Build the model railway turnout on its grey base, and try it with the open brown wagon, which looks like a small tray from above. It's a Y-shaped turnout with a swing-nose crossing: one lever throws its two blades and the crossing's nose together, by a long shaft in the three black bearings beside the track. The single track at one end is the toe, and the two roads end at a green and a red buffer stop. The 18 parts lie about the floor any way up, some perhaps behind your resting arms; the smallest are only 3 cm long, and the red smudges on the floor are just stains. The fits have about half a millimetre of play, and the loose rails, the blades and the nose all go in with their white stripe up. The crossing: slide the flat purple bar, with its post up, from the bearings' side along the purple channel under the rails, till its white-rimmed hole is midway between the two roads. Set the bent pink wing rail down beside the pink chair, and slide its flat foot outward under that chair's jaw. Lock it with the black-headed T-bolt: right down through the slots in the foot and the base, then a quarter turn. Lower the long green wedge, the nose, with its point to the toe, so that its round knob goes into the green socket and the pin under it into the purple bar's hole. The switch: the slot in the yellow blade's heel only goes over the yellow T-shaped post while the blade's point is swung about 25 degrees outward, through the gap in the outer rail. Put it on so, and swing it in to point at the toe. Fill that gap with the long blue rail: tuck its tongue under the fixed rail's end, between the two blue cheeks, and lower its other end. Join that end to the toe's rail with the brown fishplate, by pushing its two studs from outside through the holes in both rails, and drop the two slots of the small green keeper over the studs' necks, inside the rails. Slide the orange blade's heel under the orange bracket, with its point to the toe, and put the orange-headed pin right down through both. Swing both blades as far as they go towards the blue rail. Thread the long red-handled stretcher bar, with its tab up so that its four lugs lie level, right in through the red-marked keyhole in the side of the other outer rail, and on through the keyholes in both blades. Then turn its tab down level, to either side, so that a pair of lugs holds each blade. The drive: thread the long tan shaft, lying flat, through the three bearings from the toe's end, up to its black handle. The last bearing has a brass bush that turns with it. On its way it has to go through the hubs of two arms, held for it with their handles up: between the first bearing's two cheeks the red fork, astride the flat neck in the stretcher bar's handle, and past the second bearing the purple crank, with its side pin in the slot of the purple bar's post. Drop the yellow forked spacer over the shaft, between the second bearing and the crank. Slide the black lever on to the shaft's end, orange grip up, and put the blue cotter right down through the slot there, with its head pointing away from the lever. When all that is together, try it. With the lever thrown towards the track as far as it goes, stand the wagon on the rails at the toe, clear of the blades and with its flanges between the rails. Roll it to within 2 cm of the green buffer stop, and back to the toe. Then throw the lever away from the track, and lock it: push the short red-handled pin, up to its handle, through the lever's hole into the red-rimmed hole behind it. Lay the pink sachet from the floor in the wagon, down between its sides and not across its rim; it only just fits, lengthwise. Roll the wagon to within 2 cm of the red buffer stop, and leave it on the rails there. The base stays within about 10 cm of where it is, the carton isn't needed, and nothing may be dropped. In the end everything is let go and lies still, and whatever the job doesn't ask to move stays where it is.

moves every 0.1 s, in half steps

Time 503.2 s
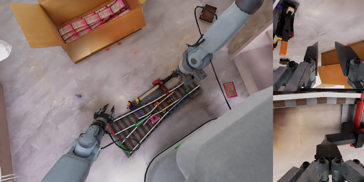C576 R545765339476597505421483441000e590609361 L465742297518571568403499526027e434616194

L468490508501464498500
L462492511500462500500
L464494512500462500500e508516491
L464498515501462498500e508522495
L467500517501462498500
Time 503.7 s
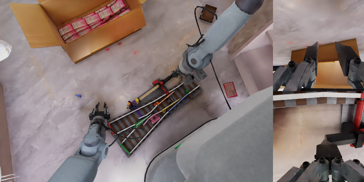C576 R545765339476597505421483441000e590609361 L453741300493571570400499491027e435619192

L466502519501462498500
L468502520501462498500
L466506519500462500500
L465508520501462498500
L464512522501462498500
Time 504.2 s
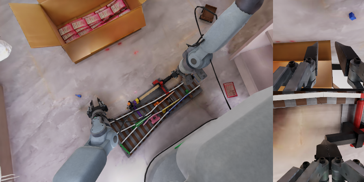C576 R545765339476597505421483441000e590609361 L444742305469571564410500457027e437627198

L455516518500462500500
L457520518500462500500
L456522517499462502500e521554530
L459526516500462500500e524556532
L457528515500460500500
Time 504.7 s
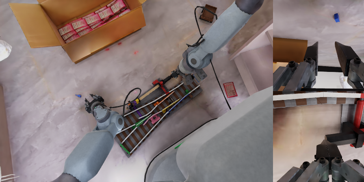C576 R545765339476597505421483441000e590609361 L433747309450571549430500429027e441638206

L456532512499460502500
L460534514500460500500
L460538510500460500500
L460538510499462502500
L473526504499476502500
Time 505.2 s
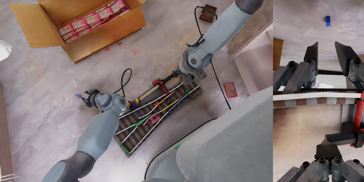C576 R545765339476597505421483441000e590609361 L425754313437571531456500410027e448650218

L477522502499486502500
L477524499499490502500
L482526502500492500500
L484522499500492500500
L487518498497494501500
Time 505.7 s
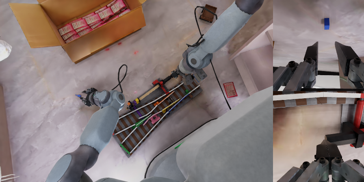C576 R545765339476597505421483441000e590609361 L421759313434571526463500407027e451653223

L491516499497494501500
L488514500e514514504
L488514500500494500500e514514504
L491516496
L495512497
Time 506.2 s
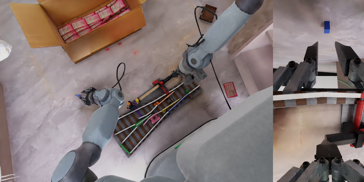C576 R545765339476597505421483441000e590609361 L420762314434571524466500406027e454656225

L495506497
L498504496
hold
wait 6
L496514502
L491528503
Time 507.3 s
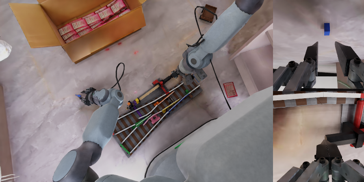C576 R545765339476597505421483441000e590609361 L419764314434571524466500406027e455656225

L491522499
L488518497501500503500
L489520502
L491522499
L492512497
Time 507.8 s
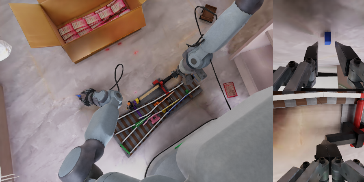C576 R545765339476597505421483441000e590609361 L417769315433570524466500406027e457659228

L493510500
L493510503
L494508501
L491508499
L492512502
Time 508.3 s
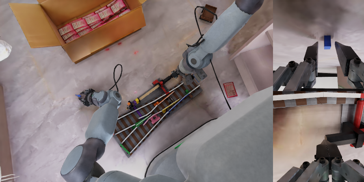C576 R545765339476597505421483441000e590609361 L416772315433570524466500406027e458659229

L492510502
L496504499
hold
hold
hold
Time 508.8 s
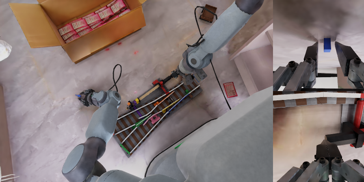C576 R545765339476597505421483441000e590609361 L415773315433570524466500406027e459660230

L499498502499500502474
L499498502499500502474
L499498502500500500484
L497498501500500500492
L497498501500500500492
L497498501502500501492
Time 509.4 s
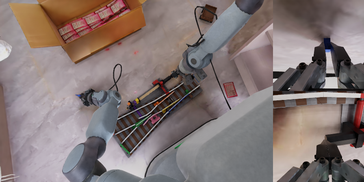C576 R545765339476597505421483441000e590609361 L415773315433570524466500406010e459660230

hold
hold
hold
hold
L507472497494500484492
L513444494490498467492
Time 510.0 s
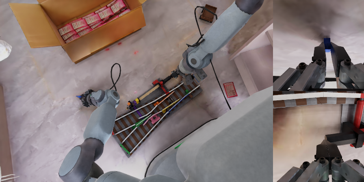C576 R545765339476597505421483441000e590609361 L416771313438576520467499406010e456658227

L523426505493496462492
L540428512496496462492
L557442504497496460492
L556448498498494463491
L563456495498494463491
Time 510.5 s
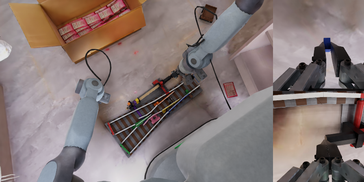C576 R545765339476597505421483441000e590609361 L427758310468594512473504404010e447648220

L566462493498492463492
L538474496500496478491
L541480496500494478492
L564482487496490469491
L545484493500494478492
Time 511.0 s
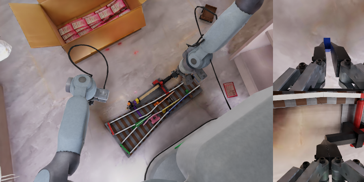C576 R545765339476597505421483441000e590609361 L441753307492599509482507402010e445646216

L546488492501492479492
L564490482498488470492
L548490488498492477492
L545492489500490478492
L566492483501486469492
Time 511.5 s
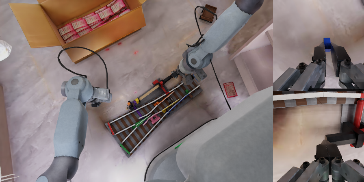C576 R545765339476597505421483441000e590609361 L454751304513599508494509401010e445646212

L545496486501490479492
L542496487501488479492
L564496487502482471492
L567500481502478468492
L564502479502476468492
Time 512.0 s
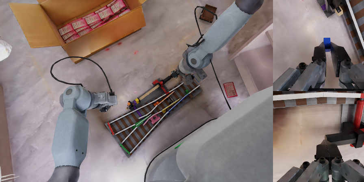C576 R545765339476597505421483441000e590609361 L469751300536592514512510401010e447647206

L555502481502476471492
L544506483502476475492
L528504490501484484492e516512475
L521506490501484484492
L525504495503482481492
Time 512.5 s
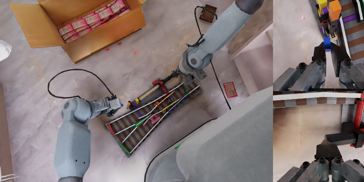C576 R545765339476597505421483441000e590609361 L478751297550583524531508405010e451649198

L523508491501482484492
L513504494501488491491
L509502497501488491492
L511502498502484487492
L513506494503482485491
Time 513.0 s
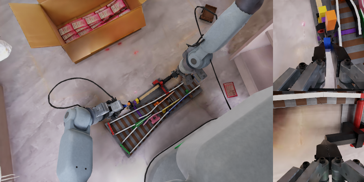C576 R545765339476597505421483441000e590609361 L483752297555577532544505411010e453650194

L509506494502486489491
L507506493503480485492
L506504499504470479491
L503510492500480488491
L500508493499494497491
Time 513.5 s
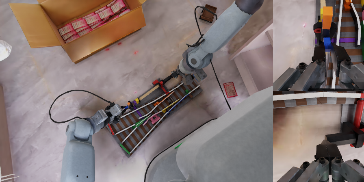C576 R545765339476597505421483441000e590609361 L484754295557570543559501419010e457651189

hold
L501496503
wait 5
L502504504
L502512504
L501516503
L501518498
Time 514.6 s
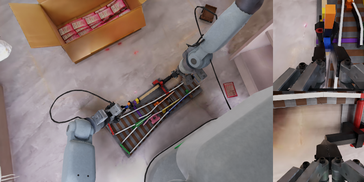C576 R545765339476597505421483441000e590609361 L484755296557569544559501420010e457652189

L501512498
L503506499
L500504500
L502504501
L503506499
L503506499
L501506498
L501506498
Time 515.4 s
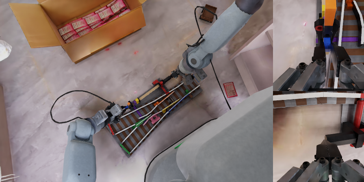C576 R545765339476597505421483441000e590609361 L484756296557569544559501420010e458653190

L503506499
L503506499
L503506499
L501508498
L500506500
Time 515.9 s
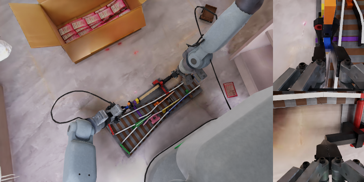C576 R545765339476597505421483441000e590609361 L484757296557569544559501420010e458653190

L499506502
L501504503
L503504499
L501504498
L501504498
L501504498
L501504498
L501504498
hold
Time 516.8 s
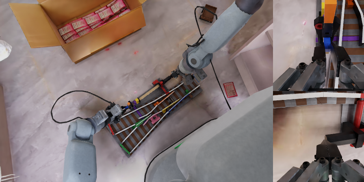C576 R545765339476597505421483441000e590609361 L484757296557569543559501420010e458653191

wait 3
L502502501499500502491
L501502498
L503500499
L503500502
L503502502
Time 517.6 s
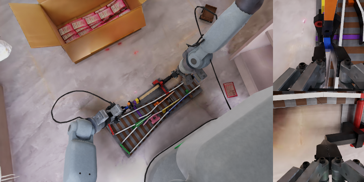C576 R545765339476597505421483441000e590609361 L484758296557570543559501420010e458654191

hold
L500502500
L500502500
L501504498
hold
L501504498
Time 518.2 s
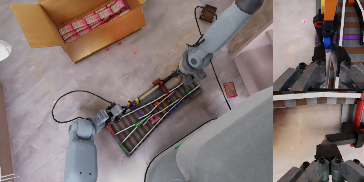C576 R545765339476597505421483441000e590609361 L484759296557570543559501419010e458654191

hold
L500504500
hold
L502504501
L501502503
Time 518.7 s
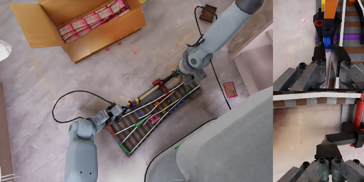C576 R545765339476597505421483441000e590609361 L484760296557570543559501420010e459654192

L502506501
L502508501
L502510501
L502508501
L500504500
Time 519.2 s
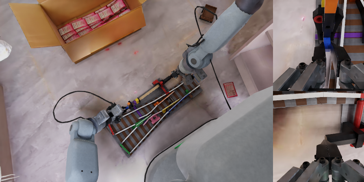C576 R545765339476597505421483441000e590609361 L484762296557570543559501419010e459655192

hold
hold
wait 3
R507500504 L502500501500500500514
R513500509 L502500501500500500512
R513484509 L495482497500500500510
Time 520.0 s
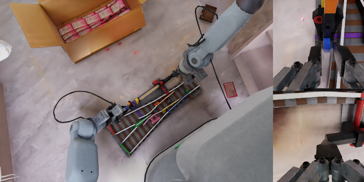C576 R545764339475597504421482441000e591608361 L485761296557570543559501419019e459655192

R515468507 L488466492
R512460503 L483454489
R513460502 L487452491
R511470502 L494470494
R509480504 L500488500
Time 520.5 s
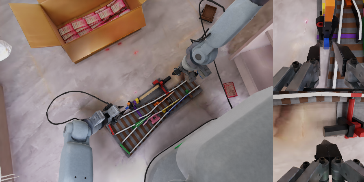C576 R546756339475597504421482441000e594601363 L481754294557570543559501420021e456650188

R511486502 L503496499
R512486503
R509486504
R509490504
R509496504
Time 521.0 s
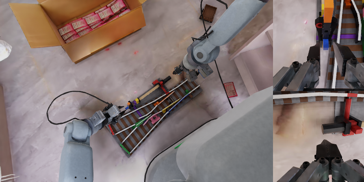C576 R546753339475597504421482441000e595598363 L482753294557570543559501419021e456650188

R509500504
R509502504
R509502504
R509502504
R506500502
hold
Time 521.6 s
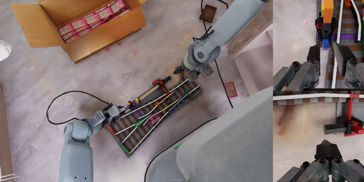C576 R547753340476597504421483441000e595598363 L482753294557570543559501419021e456649188

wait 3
L502462501499504504500
L501426503498508511500
L505404515501512517480
L512404522501514520480
L519430529500518522488
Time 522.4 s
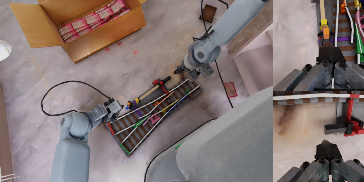C576 R547753340476597504421483441000e595598363 L481737295550578537553506415000e450642185

L518458535501520524500
L517488525501516517500
L515502517502512511500
L507514507500508512500
L509512508498508511500
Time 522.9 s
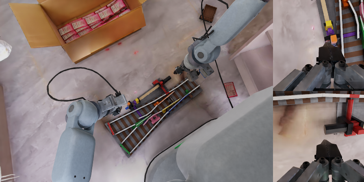C576 R547753340476597505421483441000e595598363 L483735299542586531541513410000e449643190

L509508508500508507500
L506504506
L503502502
L503500502
L503500502
L503500502
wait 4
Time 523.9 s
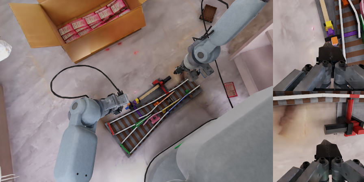C576 R547753340476597505421483441000e595598363 L484736300540586530539514409000e449644191

hold
L503514502
L505528503
L503538499
L498540499
L498526496
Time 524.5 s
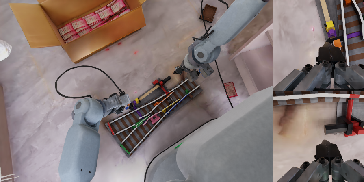C576 R547753340476597505421483441000e595598363 L486741302541586531538515409000e450647193

L497514493
L498506492
L502506487
L505504482
L508502481
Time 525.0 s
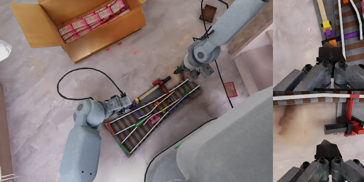C576 R547753340476597505421483441000e595598363 L487743300541586531539514409000e451646192

L508502481
L506502483
L506502483
L508502481
L508504481
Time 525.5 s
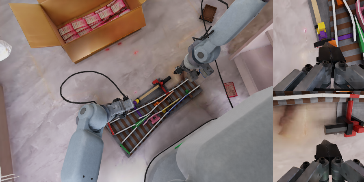C576 R547753340476597505421483441000e595598363 L489743296541586531539514409000e451645189

L508504481
L503502488
L500502493
L498502496
L498502496
L498502496
L498502496
L494500501
L494498506
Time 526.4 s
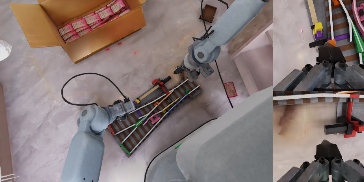C576 R547753340476597505421483441000e595598363 L490743295541586530538514409000e451644188

L491480503
L488466500
L488454500
L490452501
L493468503
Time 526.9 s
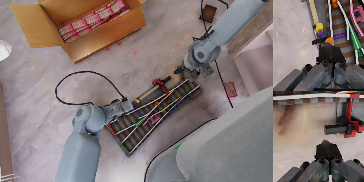C576 R547753340476597505421483441000e595597363 L488735294540586530539513409000e449640186

L497486505
L501496503
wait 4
R514482526502508497500
R529462550504516493500
R534464565508522491540
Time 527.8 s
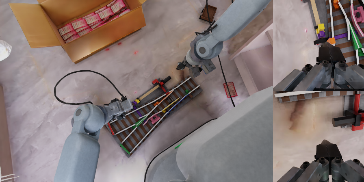C576 R552749346480598508416487447004e599593363 L488734294540586530539514409000e448640186

R533476562508524491540
R527486551507520493540
R526488555509518494540
R531490563509520494540
R532490571509522494536
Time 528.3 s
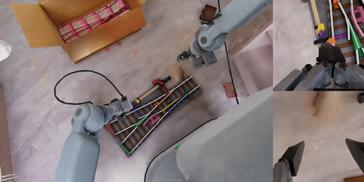C576 R560745360489598517407497463073e604589363 L488734294540586530539514409000e448640186

R520494546505512496520e500486500
R520494546504510498508e498488499
R530496557505514496500
R537494572509518494500
R523496546507512497500
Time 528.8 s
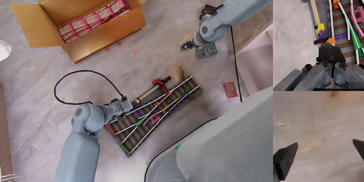C576 R567744373496597523403502475087e606587363 L488734294540586530539514409000e448640186

R523496546506510499500
R532498557507514497500
R539498573508518495500
R522498547504510498500
R522498547506510499500
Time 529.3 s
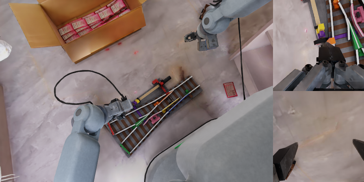C576 R574743384501596527401505485087e609587363 L488734294540586530539514409000e448640186

R531500556506514499500
R538500570508516498500e500502500
R524500547506510499500e493500500
R523500546507510497500
R527500558507514497500
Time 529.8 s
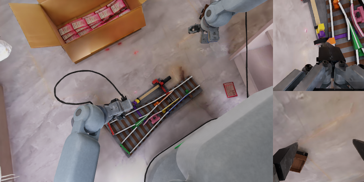C576 R582744397506595531400507497087e610587363 L488734294540586530539514409000e448640186

R535502571508514498500
R522500547506510499500
R524504544504510501500
R529506555506514502500
R540504571510518499500
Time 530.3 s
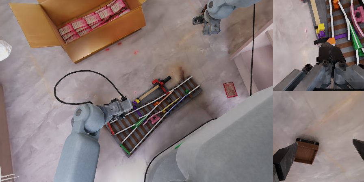C576 R590744410510593535401507509087e612591363 L488734294540586530539514409000e448640186

R521502545506510499500
R519504544507510500500
R529508555509514501500
R538508570509518501500
R524504547506512502500e490516501
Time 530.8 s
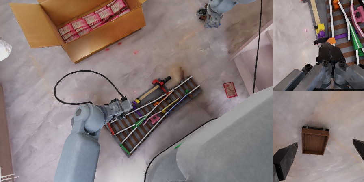C576 R597746422515591539403506521087e612596363 L488734294540586530539514409000e448640186

R522506547509512501500e487520501
R526512552512514500500
R530512560512516500500
R519510544508512503500
R511514534506508502500
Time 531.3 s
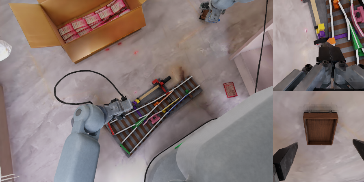C576 R604748433519588543406504533087e611602363 L488734294540586530539514409000e448640186

R509518527506506502500
R506518523504504501500
R504514519503504502500
R501510517
R502510516502502501500
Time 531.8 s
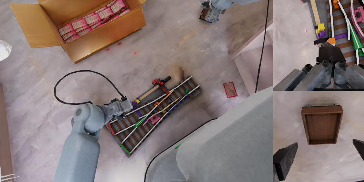C576 R607752437520587545407502537087e610607362 L488734294540586530539514409000e448640186

R500508514503504502500
R500508514
R501508513
R498506511503502499500
R494504506
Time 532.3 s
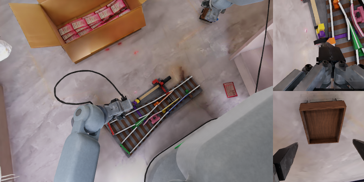C576 R608754440521586546408501539087e609611361 L488734294540586530539514409000e448640186

R493502503
R496500502
R496498502
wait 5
R500518500
R503532502
R506526502
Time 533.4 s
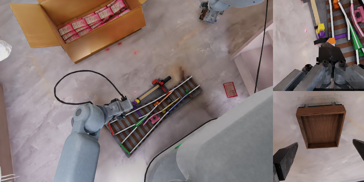C576 R607757440521586546408501539087e608614361 L488734294540586530539514409000e448640186

R507522504
R503522507499500502500
R505526503
R507516504
R504512505
